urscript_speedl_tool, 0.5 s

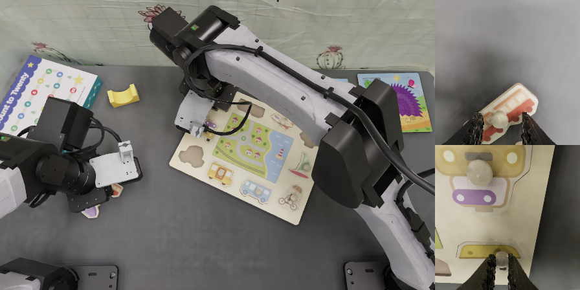R -2 601 283, 8 99 13, -91 2 42, 13. L -215 607 100, 12 99 4, 34 -1 -94, 31. Camera 627, 1 96 29, 100 -1 0

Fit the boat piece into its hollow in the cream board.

speedl(in_tool([-0.002, 0.002, 0.000, -0.01, -0.01, 0.00]), a=5) # right
rq_move(194) # right
speedl(in_tool([0.000, 0.000, 0.000, 0.00, 0.00, 0.00]), a=5) # left
rq_move(167) # left
